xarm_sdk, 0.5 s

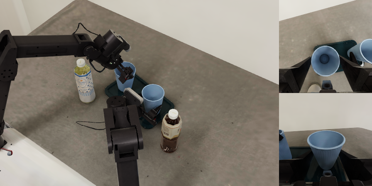R 439 -80 67, 95 -21 -21, -21 -98 2, 72. L 473 69 117, 54 -21 -82, -37 -93 0, 82. Camera -186 -447 1019, 52 35 -78, 56 -83 0
right.set_servo_cartesian([439.0, -79.8, 66.8, 174.7, -77.8, -7.2])
right.set_gripper_position(690)
left.set_servo_cartesian([473.1, 69.4, 116.6, 179.9, -35.3, -21.6])
left.set_gripper_position(787)

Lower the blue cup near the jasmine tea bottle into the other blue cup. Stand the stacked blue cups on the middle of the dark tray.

right.set_servo_cartesian([388.0, -43.1, 112.6, 177.6, -78.1, 5.2])
right.set_gripper_position(563)
left.set_servo_cartesian([439.8, 61.7, 224.0, 179.5, -35.5, -35.5])
left.set_gripper_position(659)
